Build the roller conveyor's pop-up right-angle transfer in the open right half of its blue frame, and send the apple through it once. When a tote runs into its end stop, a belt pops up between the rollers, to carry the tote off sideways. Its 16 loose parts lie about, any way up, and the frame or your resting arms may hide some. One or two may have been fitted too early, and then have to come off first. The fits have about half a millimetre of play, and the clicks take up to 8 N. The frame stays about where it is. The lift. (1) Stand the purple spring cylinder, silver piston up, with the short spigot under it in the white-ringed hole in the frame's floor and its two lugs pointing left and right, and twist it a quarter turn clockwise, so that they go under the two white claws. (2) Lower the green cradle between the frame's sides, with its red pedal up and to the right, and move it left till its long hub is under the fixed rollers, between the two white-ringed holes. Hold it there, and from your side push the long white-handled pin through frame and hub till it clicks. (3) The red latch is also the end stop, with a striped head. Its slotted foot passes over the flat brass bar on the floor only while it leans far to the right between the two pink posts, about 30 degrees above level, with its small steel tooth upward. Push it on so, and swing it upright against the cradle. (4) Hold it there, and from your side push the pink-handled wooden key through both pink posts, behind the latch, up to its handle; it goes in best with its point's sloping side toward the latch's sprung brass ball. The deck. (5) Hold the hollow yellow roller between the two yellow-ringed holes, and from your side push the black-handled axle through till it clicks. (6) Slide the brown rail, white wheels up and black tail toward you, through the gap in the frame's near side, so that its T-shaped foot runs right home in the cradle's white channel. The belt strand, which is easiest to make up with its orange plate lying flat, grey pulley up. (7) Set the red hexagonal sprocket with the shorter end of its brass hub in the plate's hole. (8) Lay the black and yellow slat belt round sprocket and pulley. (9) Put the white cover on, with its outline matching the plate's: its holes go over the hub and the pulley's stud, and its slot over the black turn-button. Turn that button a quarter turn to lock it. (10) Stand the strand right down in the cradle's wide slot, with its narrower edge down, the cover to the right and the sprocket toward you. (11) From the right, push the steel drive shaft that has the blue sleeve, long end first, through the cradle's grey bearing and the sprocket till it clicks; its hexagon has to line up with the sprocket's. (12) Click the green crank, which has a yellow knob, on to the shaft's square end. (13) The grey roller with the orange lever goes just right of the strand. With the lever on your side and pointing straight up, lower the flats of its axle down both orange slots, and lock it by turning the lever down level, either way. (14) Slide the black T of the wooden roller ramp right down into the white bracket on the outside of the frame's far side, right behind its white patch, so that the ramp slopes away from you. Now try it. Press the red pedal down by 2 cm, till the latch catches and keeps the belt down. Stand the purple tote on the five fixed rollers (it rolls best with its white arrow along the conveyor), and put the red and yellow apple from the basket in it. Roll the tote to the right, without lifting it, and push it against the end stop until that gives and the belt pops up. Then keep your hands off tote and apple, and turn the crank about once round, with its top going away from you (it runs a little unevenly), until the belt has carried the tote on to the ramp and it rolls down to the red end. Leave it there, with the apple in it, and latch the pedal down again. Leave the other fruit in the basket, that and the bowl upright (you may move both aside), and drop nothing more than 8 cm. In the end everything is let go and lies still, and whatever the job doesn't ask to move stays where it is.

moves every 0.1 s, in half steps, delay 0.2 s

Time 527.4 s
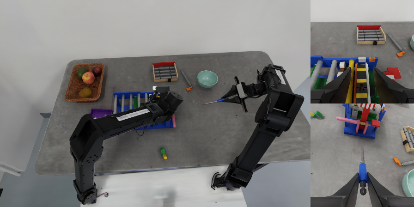C556 R581679373425565508492479597013 L506673380495551586600501506035

R483542448472502519490
R484532454474502518490
R473526459476504520490
R461528454473506526490
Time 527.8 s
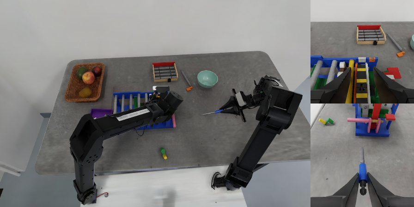C556 R580689364419559498494495600013 L506673380495551586600501506035

R468520466478506522490
R452504493490504521490
R432492514498504522490
R421492518496506524490
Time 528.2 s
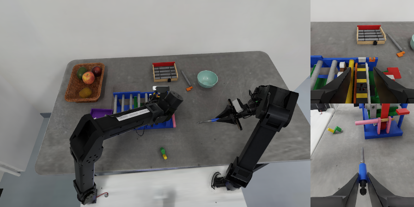C556 R574695357414550492496509600013 L506673380495551586600501506035

R426482525498506522490
R432474528502504521490
R438470529505504519490
R453474526503504515490
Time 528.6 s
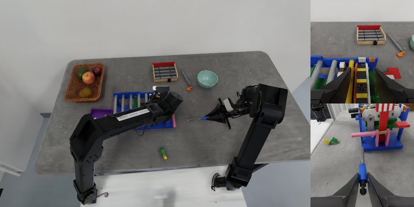C556 R561695360409540492495507600014 L506673380495551586600501506035

R462476520502504513490
R467474514502502513490
R471474513502502511490
R476474512502502511490
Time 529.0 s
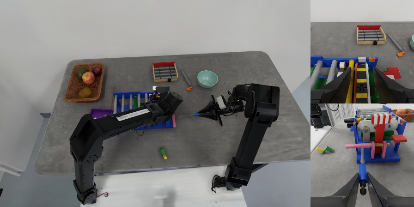C556 R553693364406534493494504600014 L506673380495551586600501506035

R480478511501502508490
R482478509501502508490
R484478507501502508490
R484478507501502508490
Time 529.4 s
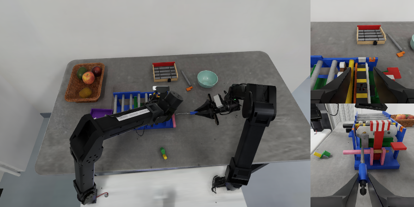C556 R548692365405531493493502600014 L506673380495551586600501506035

R484478507501502508490
R488480508501502506490
R495482507501504506490
R497482504499504504490
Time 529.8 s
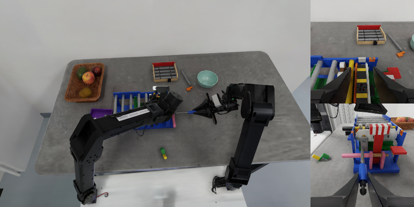C556 R546691366405529493493501600014 L506673380495551586600501506035

R497484504
R498486502
R498488500497502506490
R498488500
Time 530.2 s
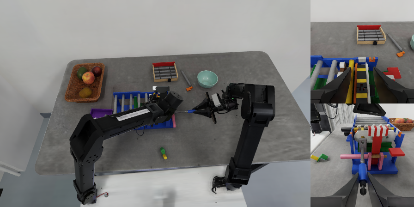C556 R546690366404529494493500600014 L506673380495551586600501506035

R500492500
R500496502
hold
hold
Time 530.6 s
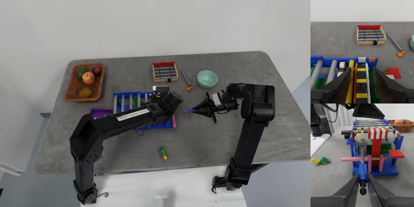C556 R546689366404527494494502600014 L506673380495551586600501506035

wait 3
R498500500492500499490
R496500499482500499490
R492500499474500497490
R491504496472500497490
R492504497472500497490
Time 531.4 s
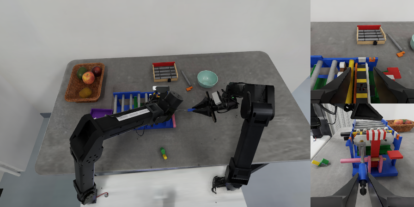C556 R545688367404526493494506600014 L506673380495551586600501506035

R492506497470500497490
R495506495480500496490
R497506493491498496490
R501506496
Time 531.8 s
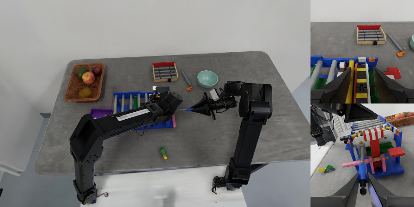C556 R544687367404526490495520598014 L506673380495551586600501506035

R501506496
R501506496
R501506496
R501506496
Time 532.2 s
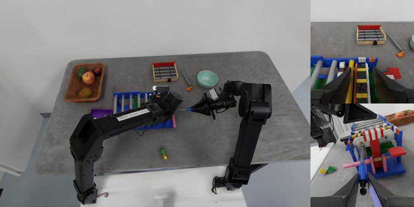C556 R543687367404526489495524597014 L506673380495551586600501506035

R500504498
hold
hold
hold
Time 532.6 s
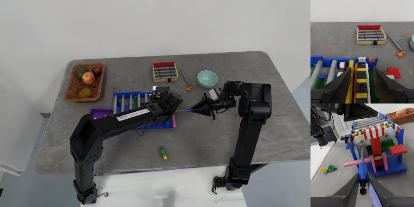C556 R544688366404527488495524597014 L506673380495551586600501506035

R494500499
R488500500
R488500500
R488496500
R487496502
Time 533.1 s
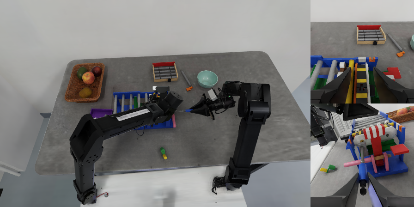C556 R542689366405527487494525597014 L506673380495551586600501506035

R487496502
R486496499
R486496499
R488496500
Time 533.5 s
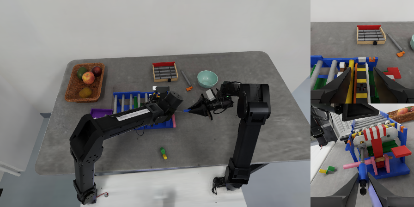C556 R540689366405527487494525597014 L506673380495551586600501506035

R487498502
R486498499
R488498500
R488498500
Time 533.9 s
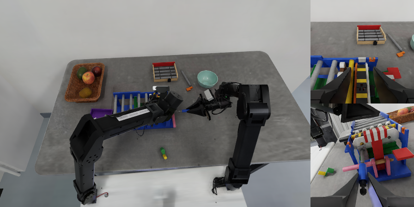C556 R538689366405527488495525597014 L506673380495551586600501506035

R486498499
R488498500
R488498500
R486498499
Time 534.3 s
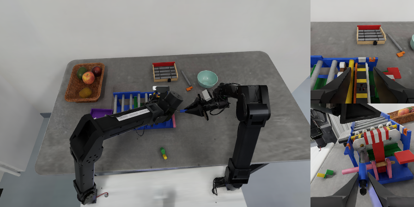C556 R536689366405527488495525597014 L506673380495551586600501506035

R488498500
R494498501
hold
hold
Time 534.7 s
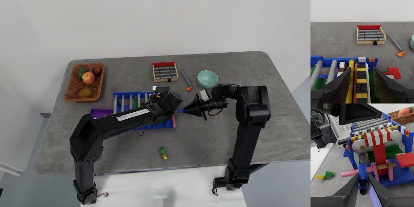C556 R534689365405527488495526597013 L506673380495551586600501506035

hold
R494498501
R488498500
R486498499
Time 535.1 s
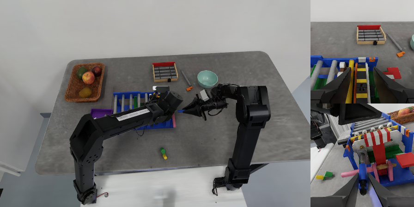C556 R533689365405527488495525597013 L506673380495551586600501506035

R486498499
R484498499
R486498499
R486498499
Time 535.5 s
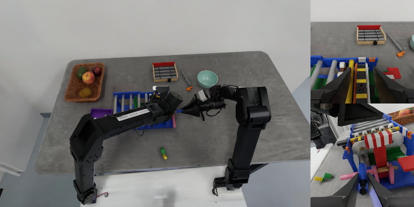C556 R531689365405527488495525597013 L506673380495551586600501506035

R484498499
R484498499
R490498500
R496498501
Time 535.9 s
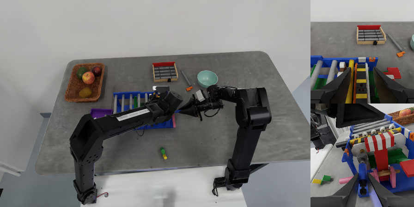C556 R528689365405527488495525597013 L506673380495551586600501506035

hold
hold
R494498499
R490498500
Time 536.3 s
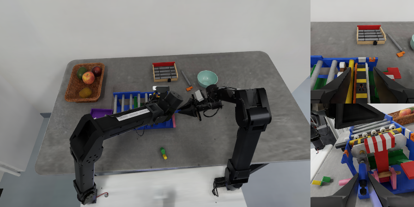C556 R528689365405527488495525597013 L506673380495551586600501506035

R488498500
R488498500
R488498500
R488498500
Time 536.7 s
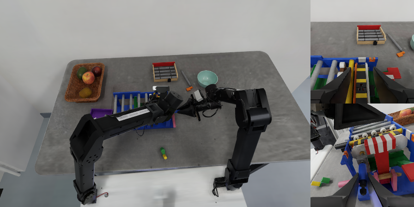C556 R526689365404527488495525597013 L506673380495551586600501506035

R488500500
R486500499
R486498499
R500500500500500500490
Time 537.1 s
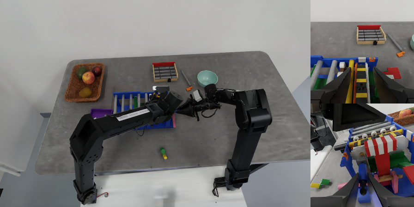C556 R525688365404527489496526597013 L506673380495551586600501506035

R500500500
hold
hold
hold
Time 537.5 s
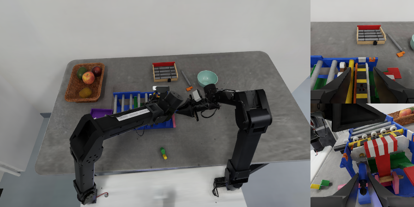C556 R525688365404527489496526596013 L506673380495551586600501506035

R498500502
R496500501
R492500501
R492500501
R494500501
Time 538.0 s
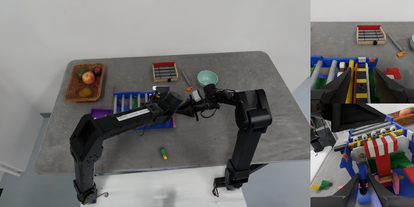C556 R524688365404527489496526596013 L506673380495551586600501506035

R494500501
R494500501
R500500500500500500490
hold
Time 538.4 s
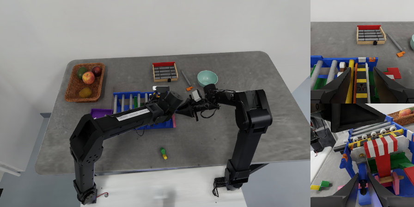C556 R524688365404527489497527596013 L506673380495551586600501506035

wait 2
R500500500500500500531 L470494507496498501500
R500500500500500500531 L443490514491498503500
R500500500500500500524 L423486521489496504500
R500500500500500500505 L449496511491498504500
L451500503491500504500
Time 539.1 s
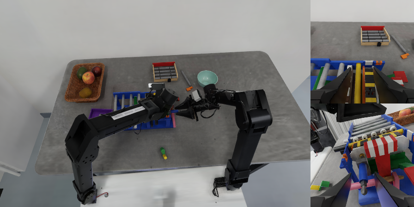C556 R524688365404527489497527596038 L502671381493552585600500508035

L441500502489500504500
L421492508489498506500
L446496505491500504500
R510488502 L449500499489500504500
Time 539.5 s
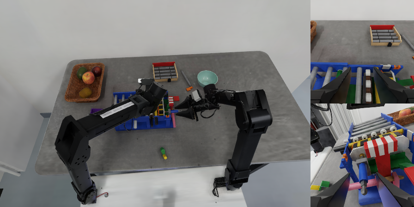C556 R524688365404527489497527596043 L490669383490556582599502510035

R520476504 L440500495489500504500
R526468503 L421494496489498504500
R518476499 L446498494491500503500
R520476500504498501500 L449500489489502502500
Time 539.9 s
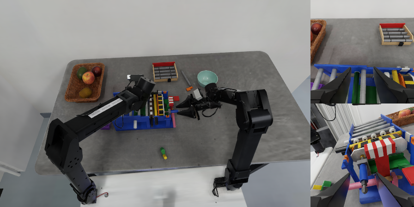C556 R526686365404527489497528596043 L477666384487560579599505512035

R526472503 L440500485487500502500
R534472504 L424494484487498502500
R524484500 L449498489492500501500
R527488495495496493500 L452502483490502500500
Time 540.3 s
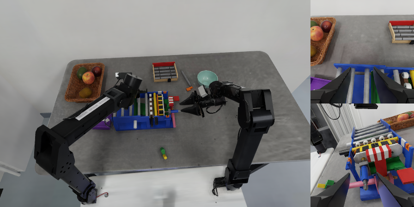C556 R531681366404527489496526597043 L465665383485564575599507514035

R536488492492494490500 L443502476490500500500
R545486490488492488500 L426496470488498500500
R532492490490492490500 L451498479492500501500
R507492481488490488500 L456502476490502500500
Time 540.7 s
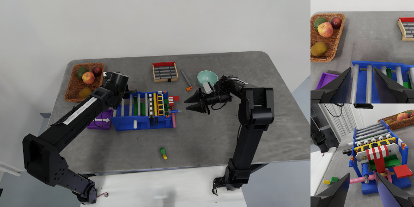C556 R536677366405529487496529596043 L453663380484568571599507515035

R490492474484488485500 L449504466490502498500
R485490473481488482500 L432498459488498498500
R489492480484492487500 L456498472492500499500
R490492478484492485500 L459502466492500499500
